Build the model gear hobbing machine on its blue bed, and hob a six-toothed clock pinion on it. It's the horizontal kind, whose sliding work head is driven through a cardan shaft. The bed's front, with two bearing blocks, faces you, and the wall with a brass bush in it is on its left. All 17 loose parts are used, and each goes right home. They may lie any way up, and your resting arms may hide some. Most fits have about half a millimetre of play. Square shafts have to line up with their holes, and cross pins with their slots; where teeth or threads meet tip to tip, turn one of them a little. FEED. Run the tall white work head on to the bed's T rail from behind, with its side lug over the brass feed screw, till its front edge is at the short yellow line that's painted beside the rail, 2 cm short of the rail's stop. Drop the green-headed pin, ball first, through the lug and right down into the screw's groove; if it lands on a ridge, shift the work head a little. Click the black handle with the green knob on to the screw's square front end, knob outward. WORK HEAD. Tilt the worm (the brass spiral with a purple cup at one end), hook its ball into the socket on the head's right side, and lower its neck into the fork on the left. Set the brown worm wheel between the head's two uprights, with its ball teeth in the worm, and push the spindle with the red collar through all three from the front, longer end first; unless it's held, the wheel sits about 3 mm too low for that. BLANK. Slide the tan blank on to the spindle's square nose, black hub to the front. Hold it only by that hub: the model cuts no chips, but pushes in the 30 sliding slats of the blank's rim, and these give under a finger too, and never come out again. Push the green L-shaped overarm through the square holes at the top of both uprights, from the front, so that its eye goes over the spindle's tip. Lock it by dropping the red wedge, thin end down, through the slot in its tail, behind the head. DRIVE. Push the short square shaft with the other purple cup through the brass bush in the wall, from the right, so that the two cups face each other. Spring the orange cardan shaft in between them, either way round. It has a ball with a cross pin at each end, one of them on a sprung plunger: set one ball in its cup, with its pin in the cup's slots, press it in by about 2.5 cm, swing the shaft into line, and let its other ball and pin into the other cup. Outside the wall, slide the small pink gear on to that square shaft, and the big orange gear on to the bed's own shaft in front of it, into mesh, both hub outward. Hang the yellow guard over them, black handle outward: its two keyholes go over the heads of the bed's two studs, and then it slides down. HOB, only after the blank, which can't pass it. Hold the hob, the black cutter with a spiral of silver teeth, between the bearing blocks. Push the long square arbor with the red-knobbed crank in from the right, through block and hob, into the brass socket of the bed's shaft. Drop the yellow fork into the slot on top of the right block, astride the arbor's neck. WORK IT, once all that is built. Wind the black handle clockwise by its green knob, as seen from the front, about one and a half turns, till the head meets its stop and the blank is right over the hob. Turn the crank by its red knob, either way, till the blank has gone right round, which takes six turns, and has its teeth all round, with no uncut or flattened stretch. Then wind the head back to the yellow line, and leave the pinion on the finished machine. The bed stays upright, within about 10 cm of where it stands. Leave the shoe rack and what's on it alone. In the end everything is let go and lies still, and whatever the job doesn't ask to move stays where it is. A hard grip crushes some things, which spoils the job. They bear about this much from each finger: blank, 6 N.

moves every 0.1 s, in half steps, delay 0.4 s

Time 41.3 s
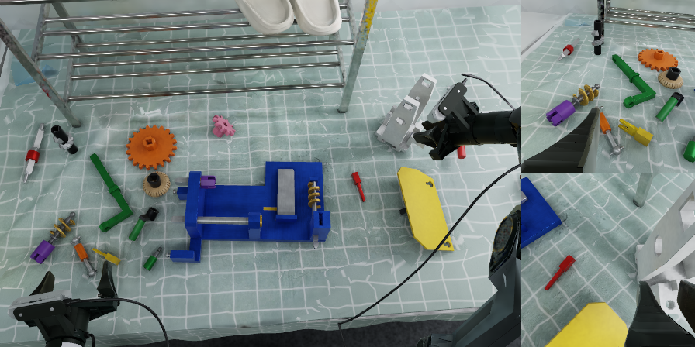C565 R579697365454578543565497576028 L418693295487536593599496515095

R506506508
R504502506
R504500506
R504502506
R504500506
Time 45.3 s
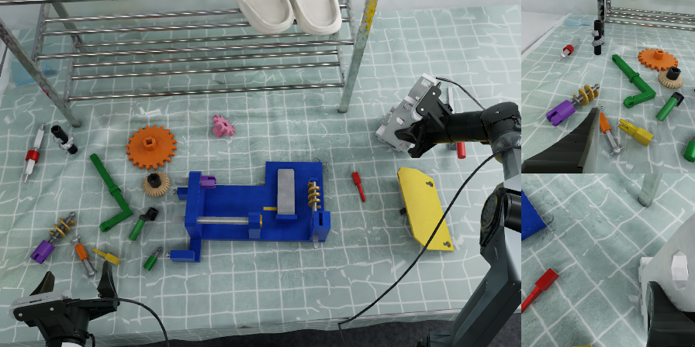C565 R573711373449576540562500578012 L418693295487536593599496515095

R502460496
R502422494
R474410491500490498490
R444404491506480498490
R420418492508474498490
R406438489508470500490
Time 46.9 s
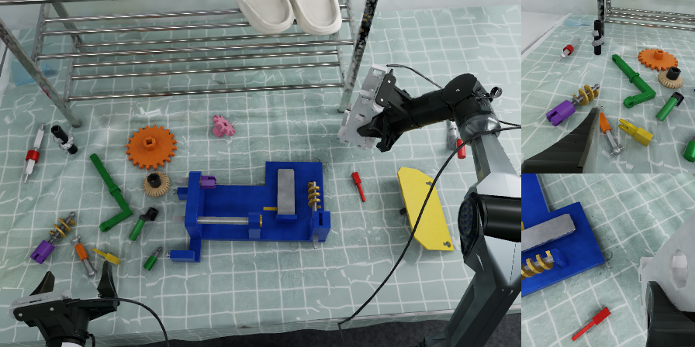C565 R548699368442578522541504591012 L418693295487536593599496515095

R433476488506478502490
R425476488506476502490
R440476491506480502490
R437478489504478504490
R431480484504476504490
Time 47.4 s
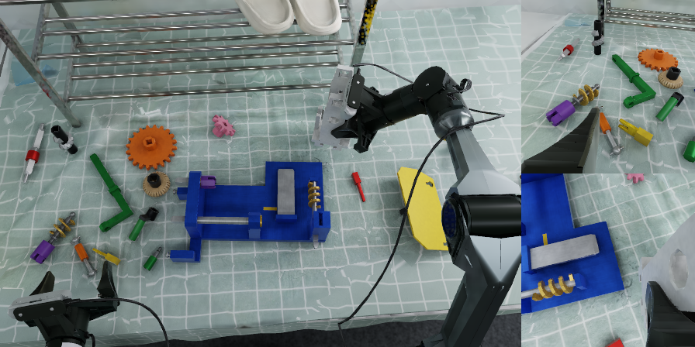C565 R534698366439578514526503596012 L418693295487536593599496515095

R433484482506476502490
R437486481508476502490
R457484486508482504490
R468492492508488506490
R478498499510494507490
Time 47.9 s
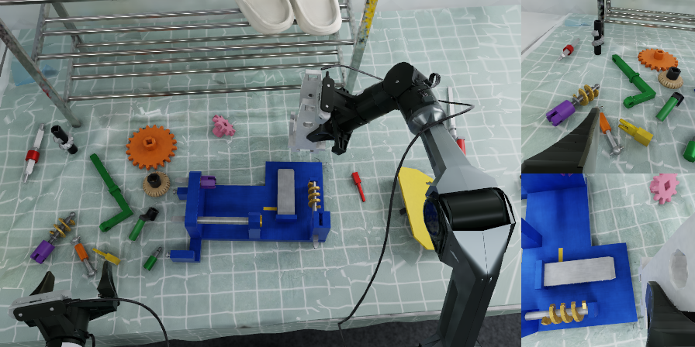C565 R521698363438578505512504599012 L418693295487536593599496515095

R484498503510498507490
R486500501508498506490
R490498501508500506490
R492498502508500506490
R492494502508500506490
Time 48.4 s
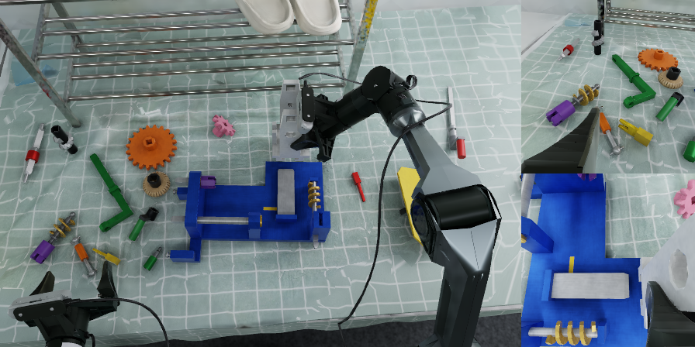C565 R514701359438578499503503600012 L418693295487536593599496515095

R492490504508500506490
R492490502508498506490
R492490502508498506490
R492488502508498506490
R492482504508500506490
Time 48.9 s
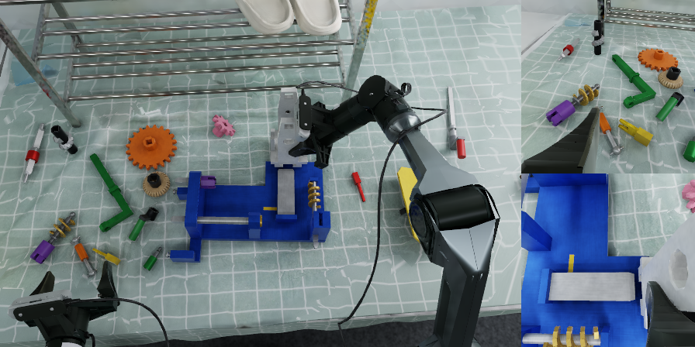C565 R513705358438578499503504600012 L418693295487536593599496515095

R494482506508500506490
R494482506508500506490
R496480504508498504490
R496480504508498504490
R496482504506500504490
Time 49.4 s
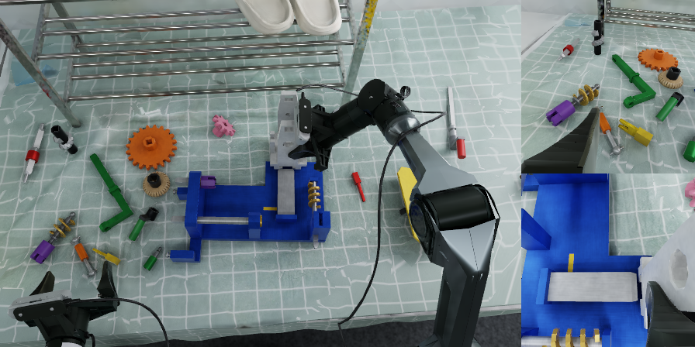C565 R513707358437578499503503600012 L418693295487536593599496515095

R496482504506500504490
R496484504
R498488502
R500494500
hold
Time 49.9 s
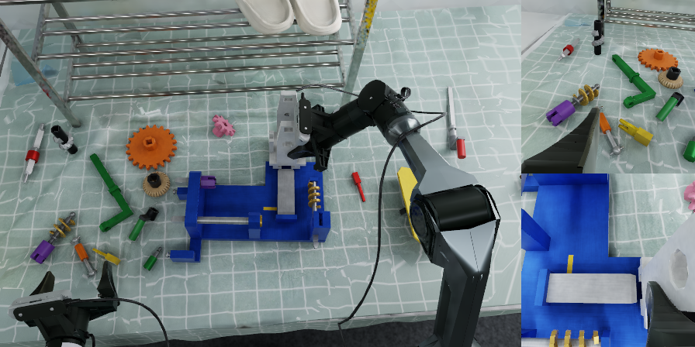C565 R513706358436577500503502600012 L418693295487536593599496515095

hold
hold
hold
R502506500
R504510498
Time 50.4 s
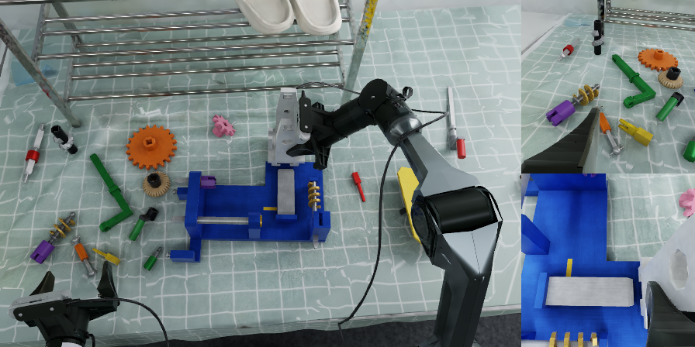C565 R512704358435576502503500600012 L418693295487536593599496515095

R506516498
R506518500
R504510496
R500504492
R499502490
R499500488
R497500486
R497500488
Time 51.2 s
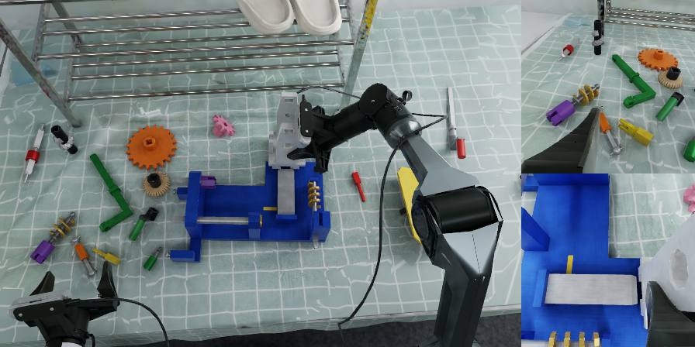C565 R513707357435576502503500600012 L418693295487536593599496515095

R496500494
R498502496
R498502496
R498502496
R496500498
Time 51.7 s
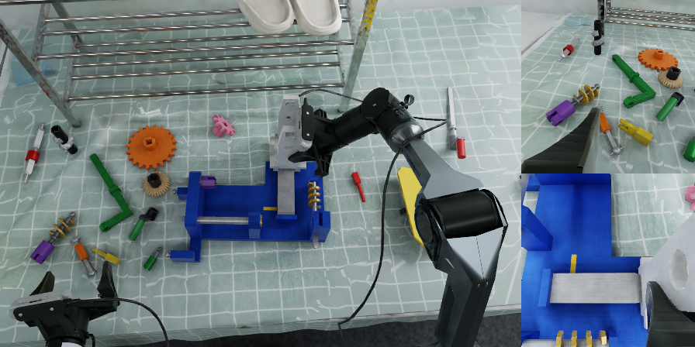C565 R513707356435576503504499600012 L418693295487536593599496515095

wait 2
R498500494496498500490
R497502488494496500490
R497502482494494500490
R497502482494494500490
R497504480492494500490
R495504478492494500490
R495504476492494500490
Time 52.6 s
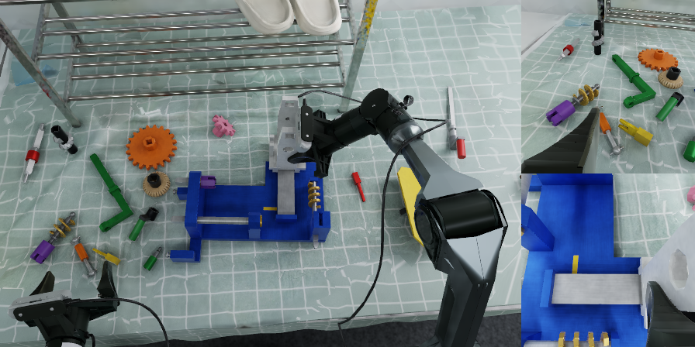C565 R513707355435576502503500600012 L418693295487536593599496515095

R497506478492494500490
R497506480494496500490
R497506478494496500490
R497506474
R495506472
R495506472
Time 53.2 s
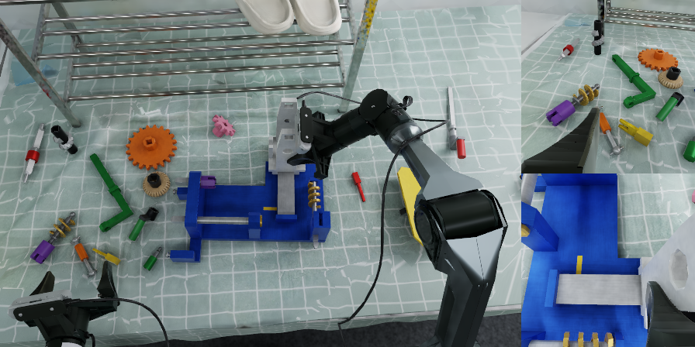C565 R513707354435576501502501600012 L418693295487536593599496515095

R497506480
R497506480
R497506476
R497506480
R501504488500502500490
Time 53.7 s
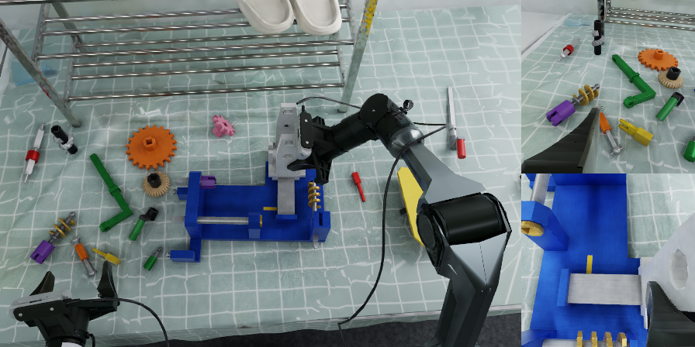C565 R512707351435576500501501600012 L418693295487536593599496515095

R506500494502506500490
R506500498
R504502500
R502500500
hold
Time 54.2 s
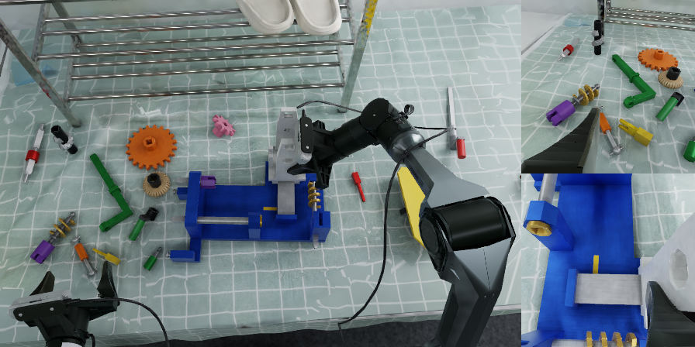C565 R512707348435576500502501600012 L418693295487536593599496515095

hold
hold
hold
R500502500500500500514
R500502498498500500512
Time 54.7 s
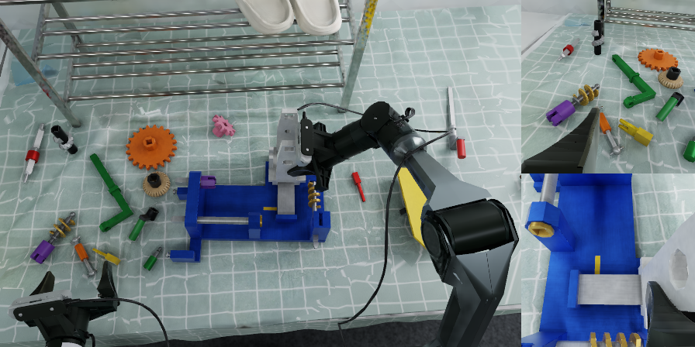C565 R512707348435576502503501600012 L418693295487536593599496515095

R500502498498500500508
R502512498
R502514496
R502514496
R502514496
R502514496
R502514498
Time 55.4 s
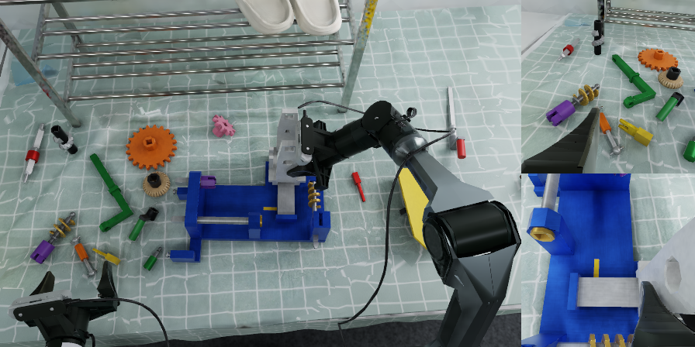C565 R512705348434575503503499600023 L418693295487536593599496515095

R502512498
R502512498
R502508498
R500504498
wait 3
R524462497500502500500
R546424496500504500500
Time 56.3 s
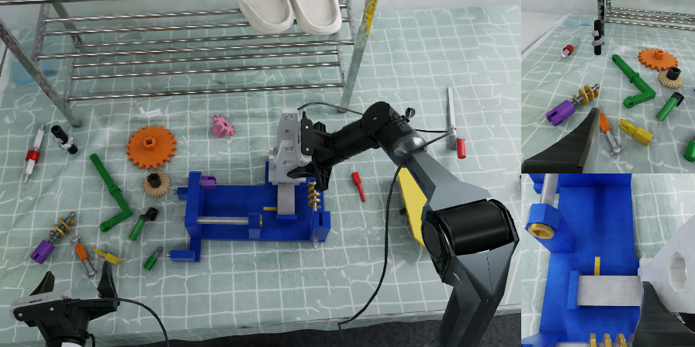C565 R512706348435576502503500600023 L418693295487536593599496515095

R546386494502512502500
R534364494506520504500
R519360487508524508494
R513360485507526510494
R513362481505530512494
R513362479503532514500
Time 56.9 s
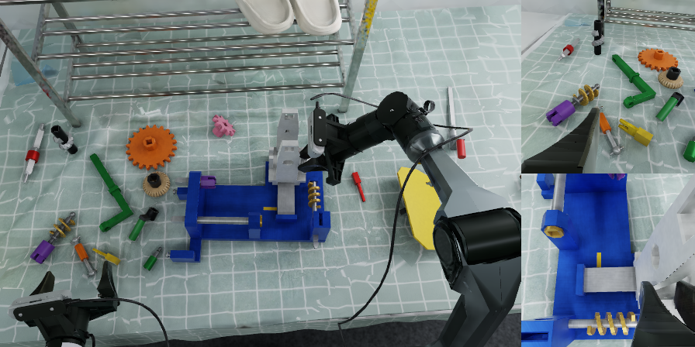C565 R518696348435576504507501600023 L418693295487536593599496515095

R514398509493534518493
R516434539485534521495
R515486559481526519500
R513526565479518515500
R511546563479512513500
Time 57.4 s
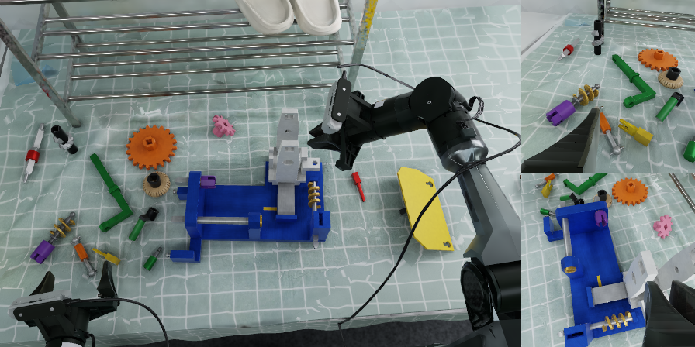C565 R520669346432571520527499596013 L418693295487536593599496515095

R511554559483508509490
R509556557487506509490
R509556553489504509500
R509558553489504509500
R509560553492504508500
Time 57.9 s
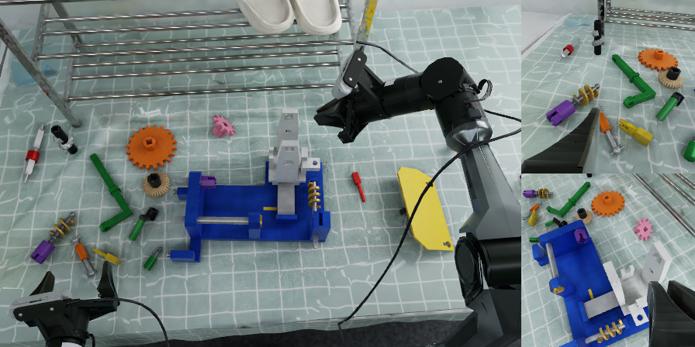C565 R523670357430568521541514590005 L418693295487536593599496515095

R509562551492506508500
R504566542490504507500
R500570538489504509500
R498568536489504509500
R485568525490502507500
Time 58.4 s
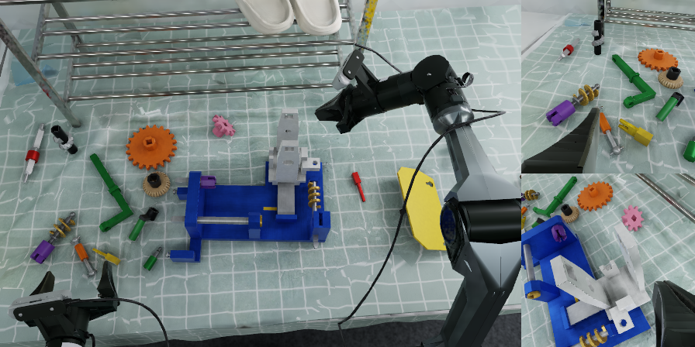C565 R525685368428567516543525587000 L418693295487536593599496515095

R473564519490500507500
R465558512492498506500
R469538510496498506500
R470526504
R472518501502500504500
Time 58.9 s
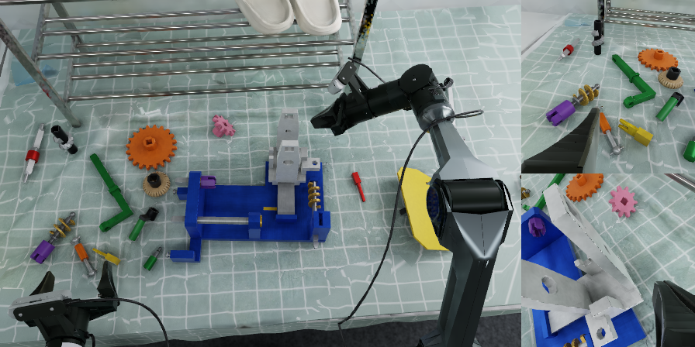C565 R525701373425566510543537582000 L418693295487536593599496515095

R474518499502500504500
R476520497
R480520495498500504500
R484516497
R486514497
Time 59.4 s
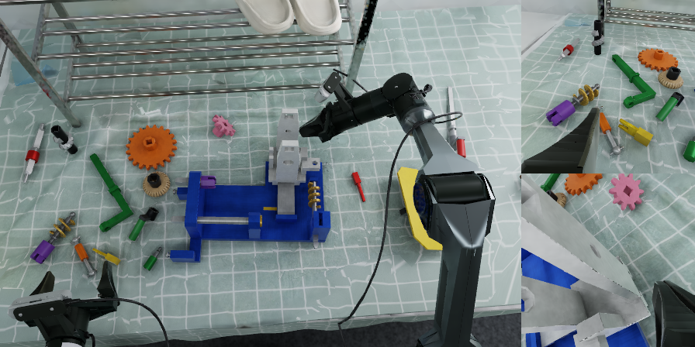C565 R519710372424565505540542582000 L418693295487536593599496515095

R486514497500500502500
R486514497
R488512499
R490506501
R494502504
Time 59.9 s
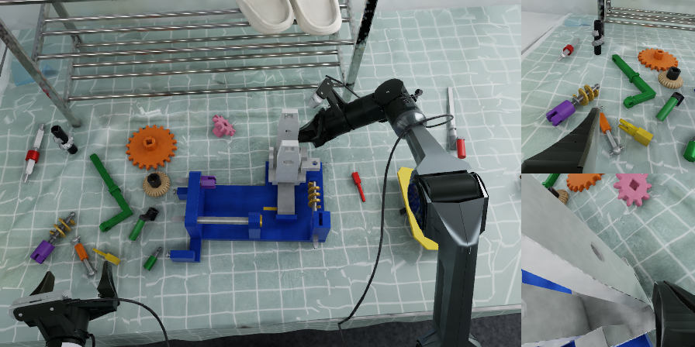C565 R516713371423564502539543581000 L418693295487536593599496515095

R496502502
R496500502
R498500504
R498498504
hold
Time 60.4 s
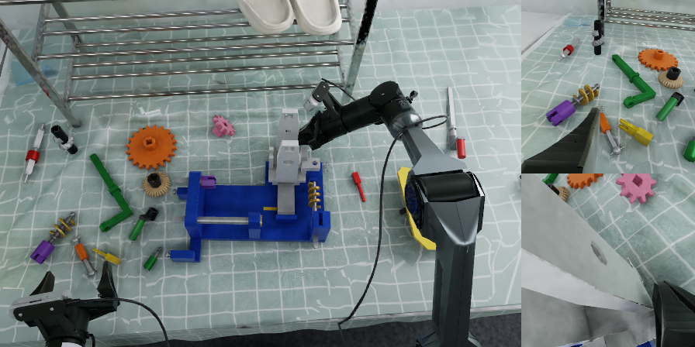C565 R515715370423564501538544581000 L418693295487536593599496515095

hold
hold
hold
R498498494
R499494488
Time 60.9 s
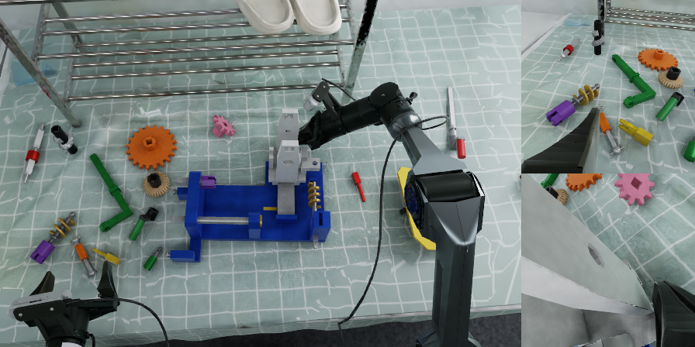C565 R514715371423564503539544581000 L418693295487536593599496515095

R499492486
R499486486
R499486484
R499486484
R499488482
R499490480
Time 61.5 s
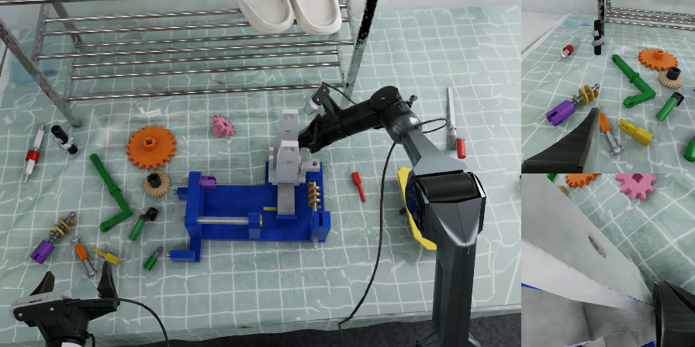C565 R514716369423564503540544580000 L418693295487536593599496515095

R497490480
R497490480
R495490480
R495490480
R495490478
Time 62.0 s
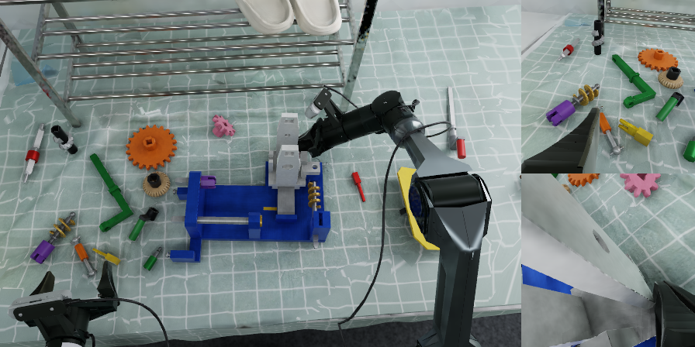C565 R515716366423564504540544580000 L418693295487536593599496515095

R495492476
R495492478
R493492478
R493492478
R493492478
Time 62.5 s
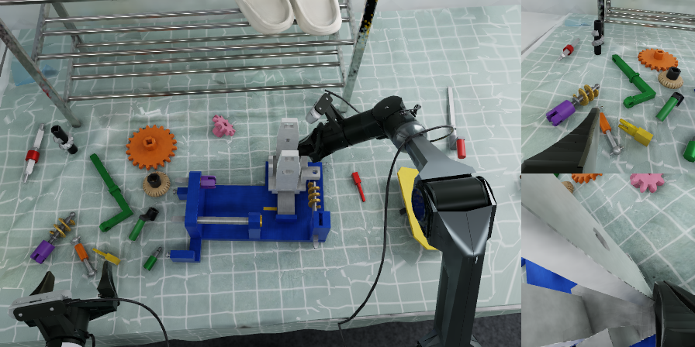C565 R515715364423564504541544580000 L418693295487536593599496515095

R493492476
R493492476
R495490476
R495490478
R495490476
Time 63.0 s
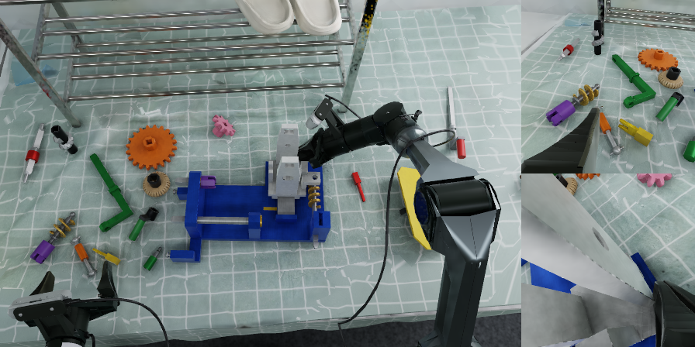C565 R515716360423564504541543580000 L418693295487536593599496515095

R495492478
R495496484
R495498488
R495496490
R494496492
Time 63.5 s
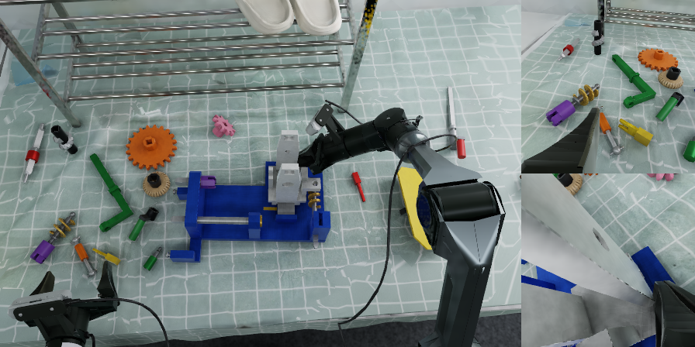C565 R515715357423564504541543580000 L418693295487536593599496515095

R494494492
R494494492
R494494492
R496494492
R496494494
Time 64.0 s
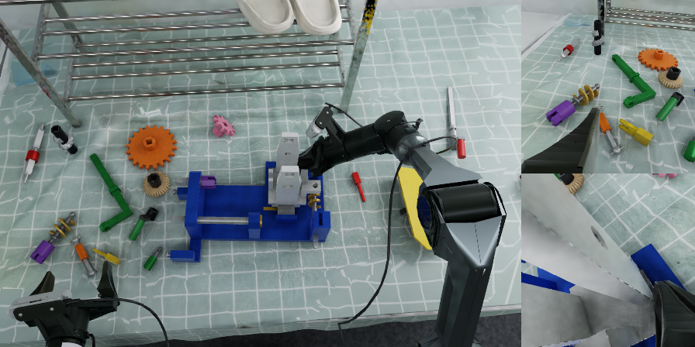C565 R515716356423564504540543581000 L418693295487536593599496515095

R498496496
R498496496
R498496496
R500498496
R500498496
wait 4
